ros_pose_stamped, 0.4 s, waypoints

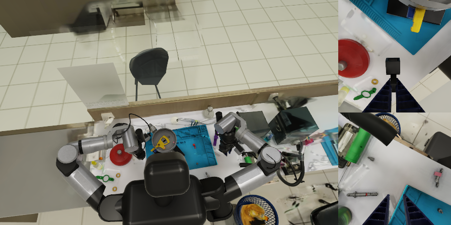R 250 -409 171, -37 -21 -91, -50 87 0, 24. L 290 137 202, 2 -4 -100, -71 -70 1, 9. Camera -83 -35 1323, 50 -3 -86, -11 -99 -2
right_pose: {position: {x: 0.2500, y: -0.4091, z: 0.1708}, orientation: {x: 0.254, y: -0.943, z: 0.055, w: 0.209}}
right_gripper: {position: 0.0238}
left_pose: {position: {x: 0.2904, y: 0.1365, z: 0.2020}, orientation: {x: 0.923, y: -0.385, z: 0.014, w: 0.014}}
left_gripper: {position: 0.0085}

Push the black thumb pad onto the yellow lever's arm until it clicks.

right_pose: {position: {x: 0.2499, y: -0.4091, z: 0.1705}, orientation: {x: 0.253, y: -0.943, z: 0.055, w: 0.210}}
right_gripper: {position: 0.0246}
left_pose: {position: {x: 0.2892, y: 0.1137, z: 0.2115}, orientation: {x: 0.884, y: -0.467, z: 0.017, w: 0.013}}
left_gripper: {position: 0.0000}
